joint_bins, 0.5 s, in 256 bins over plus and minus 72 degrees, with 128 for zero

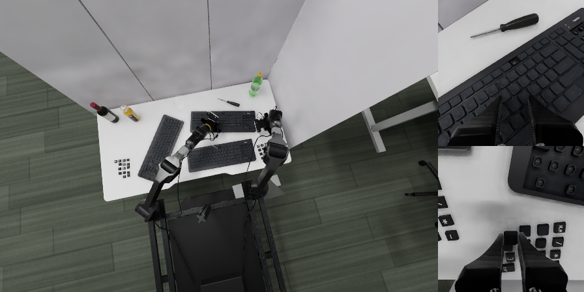R joints -23 119 -79 -4 56 -111, 353 -464 41, -3 0 -100, 100 1 -3, 16. L joints -47 146 -121 4 26 -1, 455 -158 45, 46 -47 -75, -71 -70 0, 31. Camera 49 -102 1230, 20 -4 -98, -19 -98 0

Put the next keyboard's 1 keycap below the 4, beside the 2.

127 130 129 129 125 126 32 128 128 128 128 128 128 81
